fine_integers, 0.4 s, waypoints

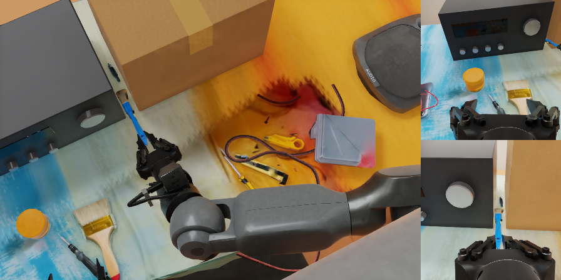R 481 0 59, 82 6 -57, 8 -100 0, 14. L 283 225 99, 79 -10 -61, -14 -99 -2, 89. Camera 125 16 1120, 26 -13 -96, -45 -90 0
48078,-14,5891,-27529,-1055,-14392,1428,28335,22505,9857,27730,-2134,13668,8940

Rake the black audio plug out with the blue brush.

53678,-129,5830,-27438,-827,-14610,0,28335,22505,9857,27730,-2134,13668,8940
